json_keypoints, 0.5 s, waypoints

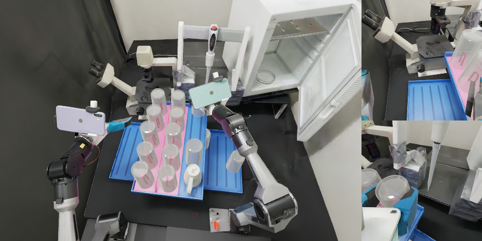R 458 -114 310, 85 24 -47, 28 -96 3, 56. L 356 246 337, 87 -20 -44, -22 -98 0, 116. Camera -124 -20 993, 56 -1 -83, -4 -100 -1
{"right": {"points": [356.0, -142.2, 366.0, 447.6, -77.3, 309.0, 469.1, -150.2, 311.2]}, "left": {"points": [251.5, 269.6, 390.3, 341.7, 180.0, 337.2, 371.0, 312.4, 336.6]}}

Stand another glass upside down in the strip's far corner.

{"right": {"points": [356.4, -141.9, 347.5, 445.2, -70.6, 288.5, 470.7, -157.8, 291.4]}, "left": {"points": [251.5, 269.6, 390.3, 341.7, 179.6, 337.3, 371.1, 312.7, 336.7]}}
